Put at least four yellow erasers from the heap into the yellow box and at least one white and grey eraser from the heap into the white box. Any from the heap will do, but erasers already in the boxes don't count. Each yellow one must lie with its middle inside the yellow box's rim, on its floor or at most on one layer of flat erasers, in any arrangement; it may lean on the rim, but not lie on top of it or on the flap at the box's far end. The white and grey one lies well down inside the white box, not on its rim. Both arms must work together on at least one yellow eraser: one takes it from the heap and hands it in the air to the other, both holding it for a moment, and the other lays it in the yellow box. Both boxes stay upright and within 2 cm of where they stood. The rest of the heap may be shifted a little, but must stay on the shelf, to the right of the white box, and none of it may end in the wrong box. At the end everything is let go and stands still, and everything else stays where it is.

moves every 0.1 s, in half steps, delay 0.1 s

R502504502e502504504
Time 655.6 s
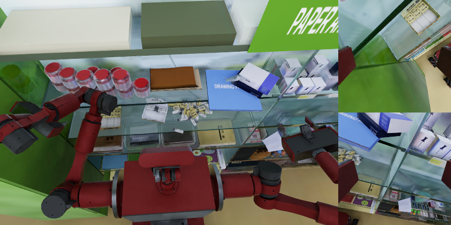C557 R621663348496539592594469517091e687677265 L380676359495583556580536453091e421656373

R507512509498500502500e507512513
R511524517496498506500e516526531
R514538525493496510500e523540550
R514550533491496511500e525554566
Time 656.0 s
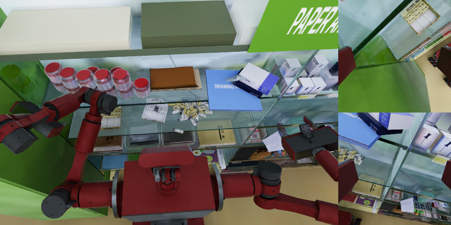C557 R622666350493540591594473519091e689681270 L380676359495583555580536453091e421656373

R511562539489494513500e527566580
R505574544487490515500e522580594
R495582548487490517500e515590605
R482590551485488517500e504596615
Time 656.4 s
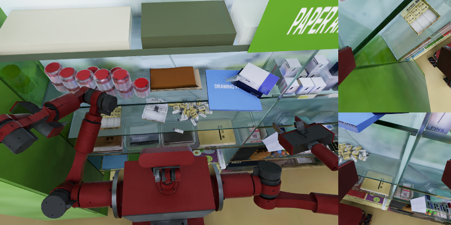C557 R623680359483547587595486527091e694697288 L380676359495583555580536453091e421656373

R470596550483486517500e490604620
R457598547483486517500e475608623
R443600544483484515500e459610623
R429592537485482515500e442610620
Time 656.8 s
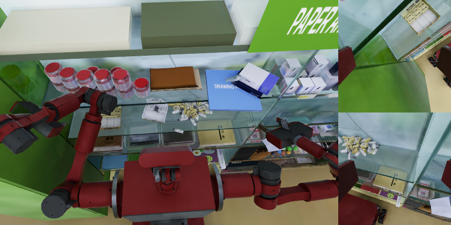C557 R616701369468554577593502537091e690719313 L380676359495583555580536453091e421656373

R420590529485482515500e428608613
R412584522485482513500e415602604
R407574514487482513500e405592594
R404566503489482511500e398584583
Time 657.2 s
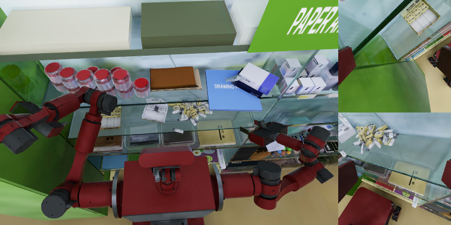C557 R598719375452558566586517548091e674741336 L380676359495583555580536453091e421656373

R406556497489484509500e397572571
R412546494491484509500e402560559
R421536488493486508500e407552546
R431528485494488506500e417538538
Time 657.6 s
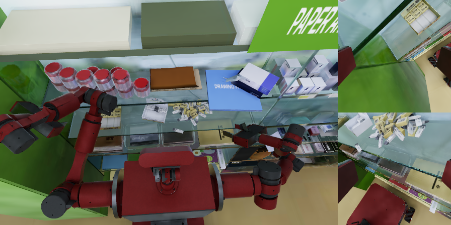C557 R579730374440558555578528556091e654756351 L380676359495583555580536453091e421656373

R445518488496490504500e434528527
R461514491498494504500e451520515
R480508495e472514506
R494504500e492504501
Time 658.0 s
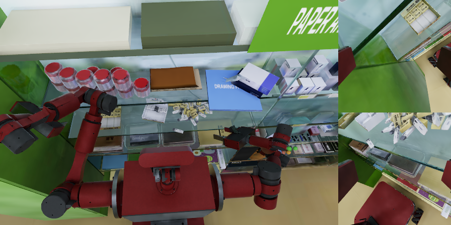C557 R568734371434557549573532560091e640762356 L380676359495583555580536453091e421656373

hold
R504502502
R506500502
R506500502
hold
R496500504502498500500e496504500
R481494515506496502500e480512501
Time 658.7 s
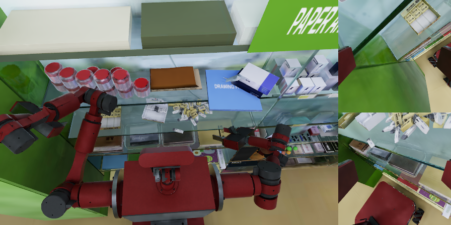C557 R567734371434557549573532561091e638763356 L380676359495583555580536453091e421656373

R464490528510494505500e460522501
R447488538516492505500e438534500
R437486548518494507500e424540497
R430486555520494505500e412542492
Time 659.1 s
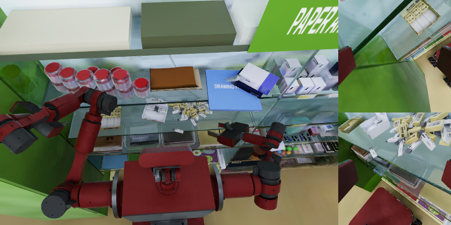C557 R559732378431550552569527567091e629768356 L380676359495583555580536453091e421656373

R428490557522496504500e405542485
R430494553522498502500e403540479
R436500550520498497500e405534475
R443502544518500495500e413528476
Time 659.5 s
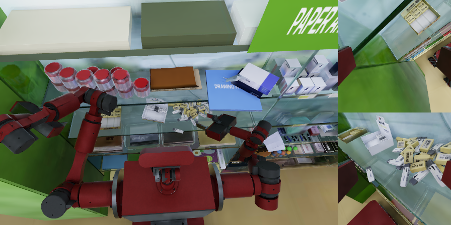C557 R544730390429540557567516572091e610776353 L380676359495583555580536453091e421656373

R453504535514502495500e425520477
R466504526510502495500e443514482
R479504515506500496500e467508488
R492502505e488504495
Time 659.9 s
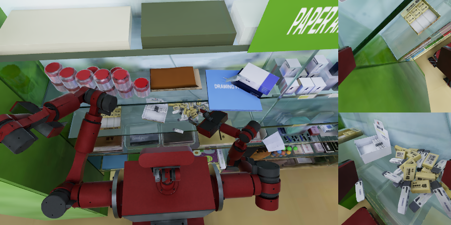C557 R536730397431537562568506573091e597780349 L380676359495583555580536453091e421656373

hold
hold
hold
hold
R497506508500500500460
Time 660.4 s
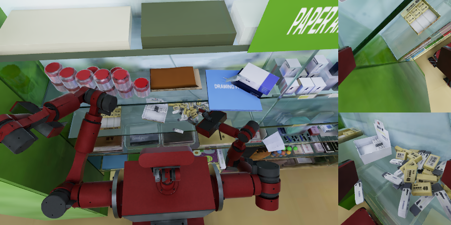C557 R535731397431537562568505573091e595781348 L380676359495583555580536453091e421656373

R495512516500500500460
R493516518500500500469
R493516518500500498482
R493514518500500498493
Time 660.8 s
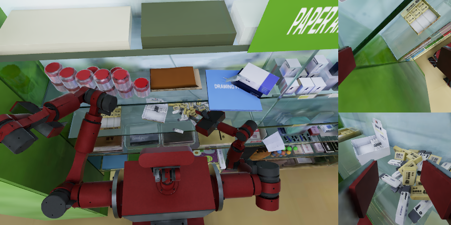C557 R534733400430537562568505573043e595782345 L380676359495583555580536453091e421656373

R493514518
R495516518
R495516518
R493514518
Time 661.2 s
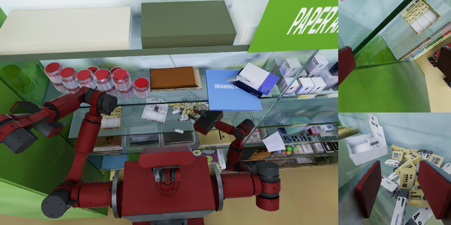C557 R532736404431537562568505573039e596784342 L380676359495583555580536453091e421656373

R493514518
R493516518
R493516518
R493516516
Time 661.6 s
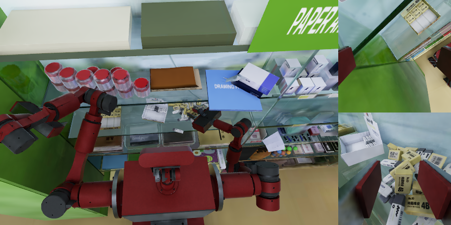C557 R531739408431537562568505573039e596785340 L380676359495583555580536453091e421656373

R493516516
R489516513
R487516513
R489514509
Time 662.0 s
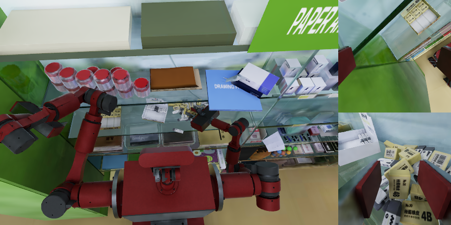C557 R529742411431537562568504573039e596786338 L380676359495583555580536453091e421656373

R491512507
R496506504500500500475
R500502500500500500475
R500500500500500500491
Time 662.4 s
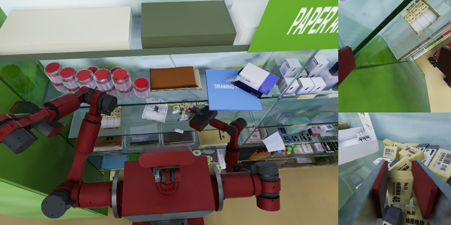C557 R528744412431537562568504573023e595787336 L380676359495583555580536453091e421656373

R500500500500500500491
R500500500500500500491
R500490500
R500480500
R498476500
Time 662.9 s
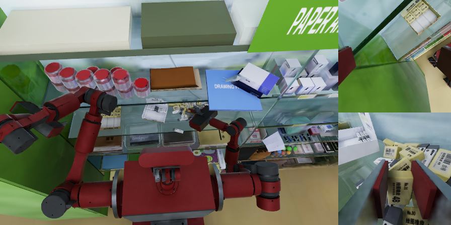C557 R528743412431538562568504573023e595786337 L380676359495583555580536453091e421656373

R496476498500502498490
R494478496500506498490
R492478495498510496490
R490478493498510496490
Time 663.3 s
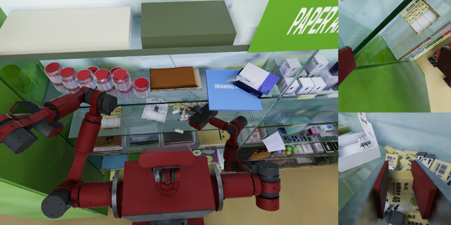C557 R527739412433539564570504571022e592783343 L380676359495583555580536453091e421656373

R488478493500508496490
R488480493498508498490
R490478493498510498490
R494486496
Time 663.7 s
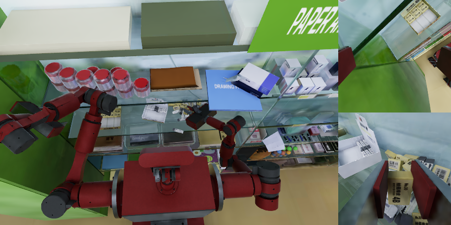C557 R525734410439541568575503566022e586780348 L380676359495583555580536453091e421656373

R498496500
hold
hold
R490498501500498502490e494498504
R461492509495498508490e480494505
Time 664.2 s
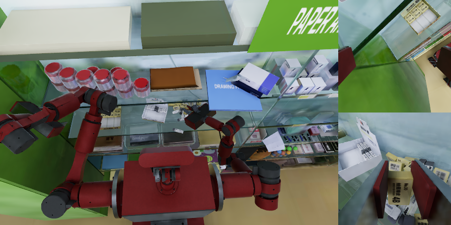C557 R524733410440541568576503565022e583778350 L380676359495583555580536453091e421656373

R420488521491496513490e461488507
R382482526489494519490e443484508
R350482524486492523490e431480505
R322484516486490523490e422476503
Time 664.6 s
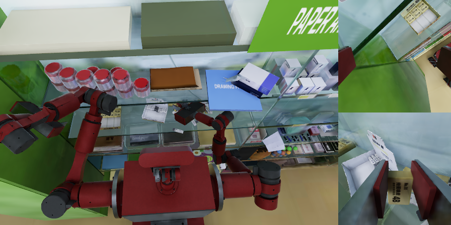C557 R509731414435540564574514566022e576776352 L380676359495583555580536453091e421656373

R299488504486490523490e416470500
R286494489487490519490e412464498
R283502471489490515490e410460494
R289506453493492514490e415460488
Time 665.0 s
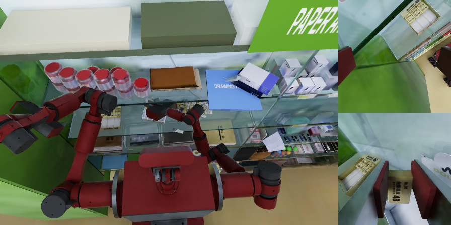C557 R462729415424534555564534568022e557769351 L380676359495583555580536453091e421656373

R306512442497492510490e423460485
R326516436502492506490e429460485
R352518436504492504490e439464484
R382516444504492504490e451470485
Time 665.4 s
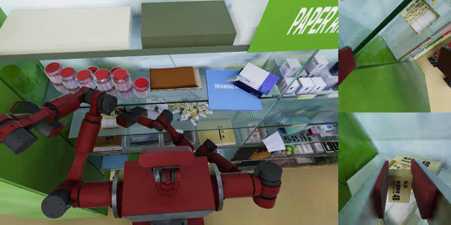C557 R423733403419530550558540571022e542761349 L380676359495583555580536453091e421656373

R417514456504496504490e465478488
R452508473e480486493
R483502489e490494497
hold
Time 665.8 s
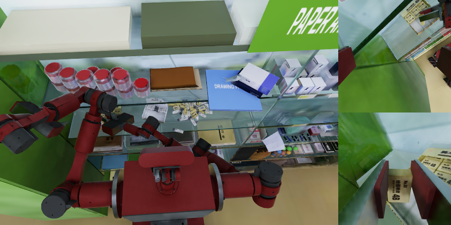C557 R408735395417527548555540573022e535757346 L380676359495583555580536453091e421656373

hold
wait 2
R499506508495498492490
R499512514489498483490
R499514518489500479490
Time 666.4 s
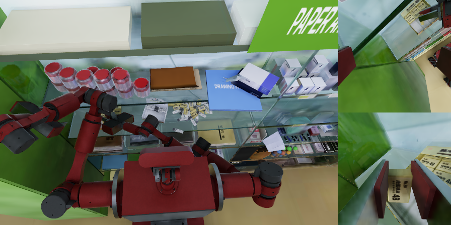C557 R408736396418532547557539572022e534755347 L380676359495583555580536453091e421656373

R497514516489500479490e465462492
R497514516487498479490e459460485
R497514512485498479490
R497512510489500483490
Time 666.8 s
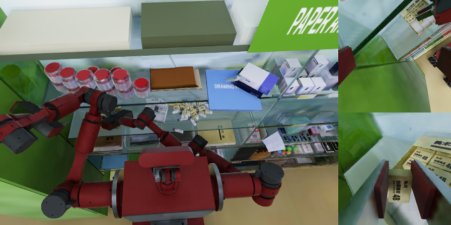C557 R408740400424549543562536569022e528747347 L380676359495583555580536453091e421656373

R498512506493500487490e475474486
R500516504496500494490e482496473
R498522500
R500522500
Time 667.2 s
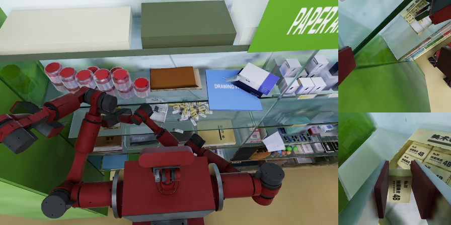C557 R407743401428556541565535568022e524742346 L380676359495583555580536453091e421656373

R500518500
R500510500500500500514e493508479
R500502500500500500514e491504481
R500500498500500500505
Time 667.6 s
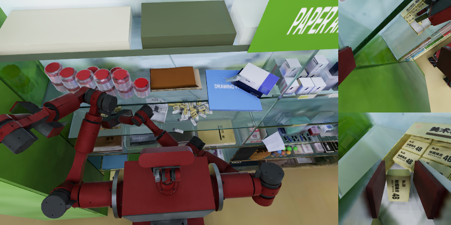C557 R408746402428556541565534568032e523743344 L380676359495583555580536453091e421656373

hold
hold
hold
R500490500
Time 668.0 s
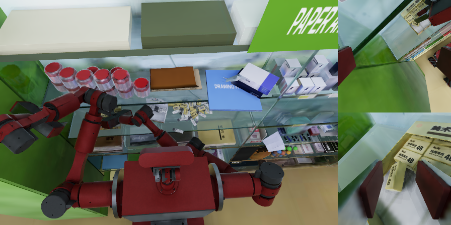C557 R408746402428556541565535568035e523743343 L380676359495583555580536453091e421656373

R500478500
R502474498502498502500
R504476496506496504500e495506484
R509478493508494507500e500522474
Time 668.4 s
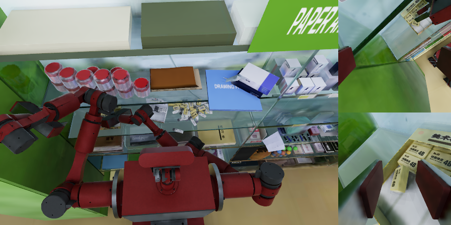C557 R408742401427555541564534569035e523743343 L380676359495583555580536453091e421656373

R513482489510494507500
R515482489512494507500
R515482489511494509500
R513482489511492509500
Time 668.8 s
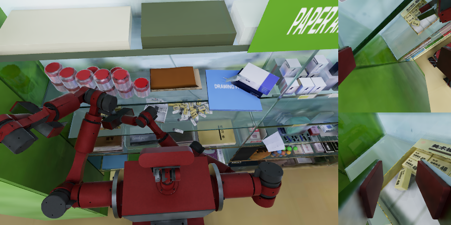C557 R410737398422548541559532575035e524748339 L380676359495583555580536453091e421656373

R515484489511492509500
R515482491511492509507e513528483
R515482491512492507507e511524485
R509490493506496504500
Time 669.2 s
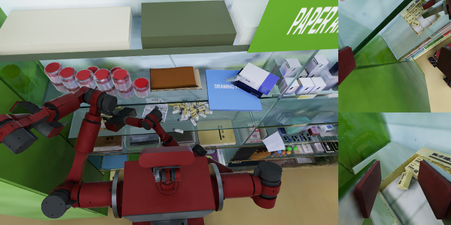C557 R413733396417539540552528581040e527754337 L380676359495583555580536453091e421656373

hold
hold
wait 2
R510498507e502502500
R539494521502500498500e512510505
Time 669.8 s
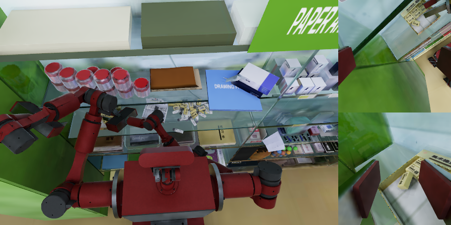C557 R414732396416537540551527582041e528756337 L380676359495583555580536453091e421656373

R578490537506500496500e525520512
R617490552510500495500e539528515
R652492561513498491500e549534517
R682494559517498487500e557538518
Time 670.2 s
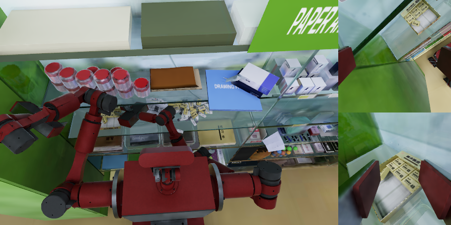C557 R433729404417537541550520584041e534760339 L380676359495583555580536453091e421656373

R705500550523500486500e567544517
R718510535527500482500e575546513
R719518515530500476500e577544511
R713522497530500472500e578540507
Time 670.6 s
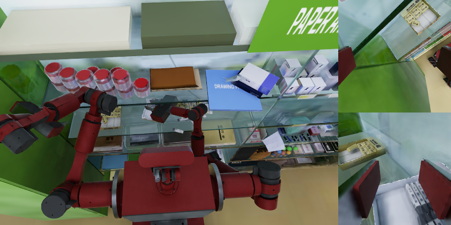C557 R470729413420539546550501586041e546768342 L380676359495583555580536453091e421656373

R694526481528500472500e574536503
R668528472526500472500e568532499
R634526469522500471500e558526498
R598522473518502477500e544518497
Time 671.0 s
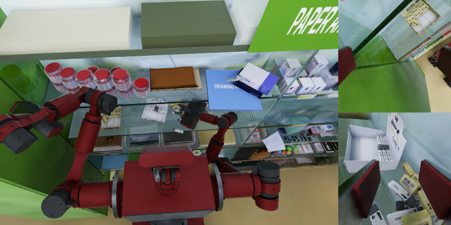C557 R515735409430544556546468583041e562776343 L380676359495583555580536453091e421656373

R557514482511502487500e526512496
R523506492e510504499
R504500498
hold
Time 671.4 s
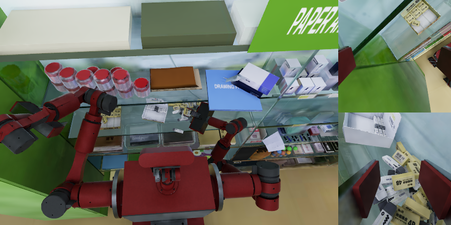C557 R525737406434546559544459580041e567778343 L380676359495583555580536453091e421656373

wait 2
R499506508494496498508
R501512514488494493508
R503514516486492493500
R501514516488492493500
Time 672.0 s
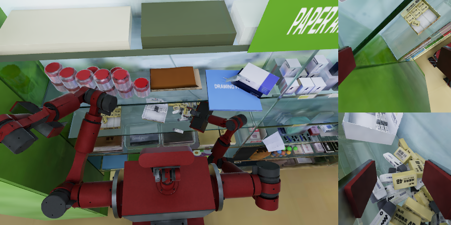C557 R525739408434551554540463584049e568776346 L380676359495583555580536453091e421656373

R501512518488494493500
R501512518486494493500
R501514514490494495500
R499514512494496498500
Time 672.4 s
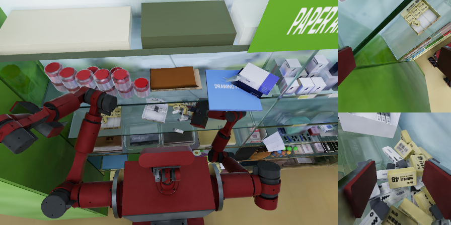C557 R525742411434559546534468589049e569773352 L380676359495583555580536453091e421656373

R495516512
R493518512
R493516508
R494512506
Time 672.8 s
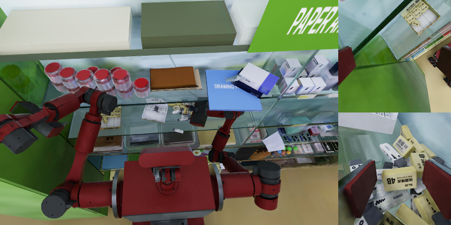C557 R524745413433560544532470590049e570773352 L380676359495583555580536453091e421656373

R498506502500500498479
R500502500500500498479
R500500500500500500490
R500500500500500500491
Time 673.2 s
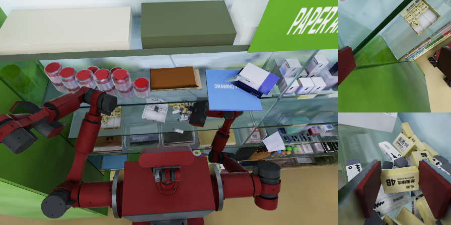C557 R524746414434560544532470590037e570773352 L380676359495583555580536453091e421656373

R500500500500500500491
R500500500500500500491
R500490500
R500480500
R500476500500502502490
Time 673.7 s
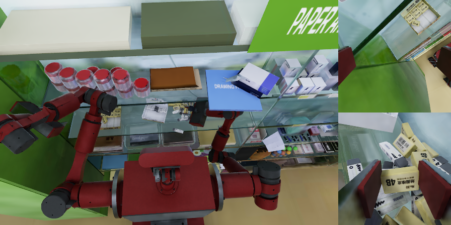C557 R524745414434561544532470590037e569773352 L380676359495583555580536453091e421656373

R500478500500504504490
R498478502503512510490
R498478502505520516490
R498476500505522520490
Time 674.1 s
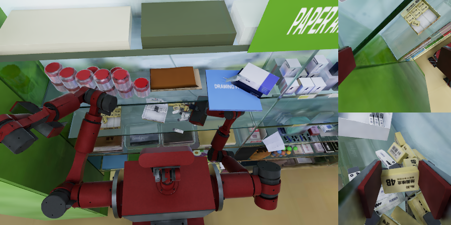C557 R524740414434557549539470587037e567772352 L380676359495583555580536453091e421656373

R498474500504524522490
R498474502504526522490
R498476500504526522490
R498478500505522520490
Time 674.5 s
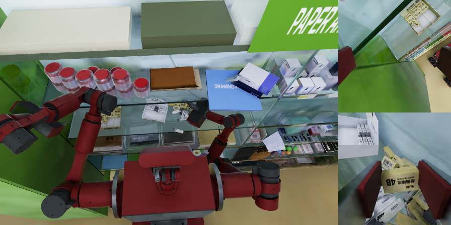C557 R524735415436544563559475577037e562775343 L380676359495583555580536453091e421656373

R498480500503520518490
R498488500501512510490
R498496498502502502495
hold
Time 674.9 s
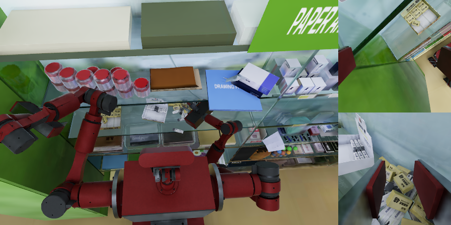C557 R524732415440537571569481569029e557777336 L380676359495583555580536453091e421656373

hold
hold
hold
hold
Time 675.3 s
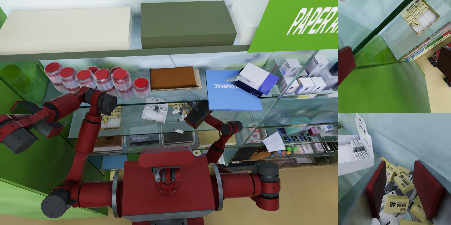C557 R523731415440537571569481569029e557777335 L380676359495583555580536453091e421656373

hold
R501502508498506504500e495500492
R510504527491524513500e476500472
R523508546486546525500e457498449
R535510551488556531500e447496432
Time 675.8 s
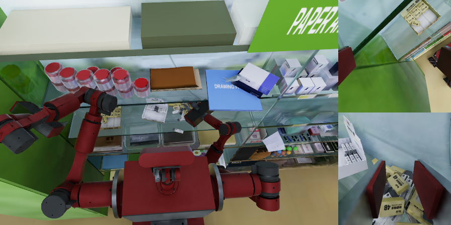C557 R526732419447535577579489560029e554777332 L380676359495583555580536453091e421656373

R541510543490556529500e445492428
R540508529494548522500e452488441
R525504514499530512500e469492460
R510502505500510504500e487496483
